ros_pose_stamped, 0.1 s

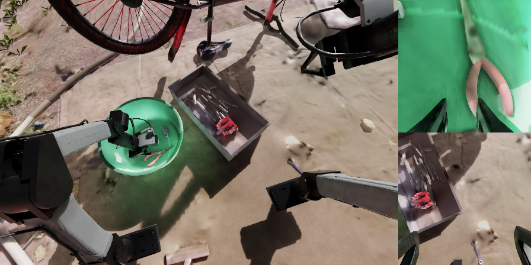R 271 -351 420, 48 1 -88, 1 -100 0, 98. L 345 214 42, -10 -26 -96, -100 1 10, 32. Camera 84 -10 687, 38 -4 -92, -29 -95 -7
right_pose: {position: {x: 0.2712, y: -0.3510, z: 0.4204}, orientation: {x: -0.969, y: -0.006, z: -0.248, w: 0.003}}
right_gripper: {position: 0.0982}
left_pose: {position: {x: 0.3446, y: 0.2140, z: 0.0417}, orientation: {x: 0.701, y: -0.699, z: 0.058, w: 0.128}}
left_gripper: {position: 0.0317}

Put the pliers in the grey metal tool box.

right_pose: {position: {x: 0.2713, y: -0.3510, z: 0.4205}, orientation: {x: -0.969, y: -0.006, z: -0.249, w: 0.003}}
left_pose: {position: {x: 0.3317, y: 0.2101, z: 0.0213}, orientation: {x: 0.705, y: -0.694, z: 0.036, w: 0.142}}
left_gripper: {position: 0.0305}
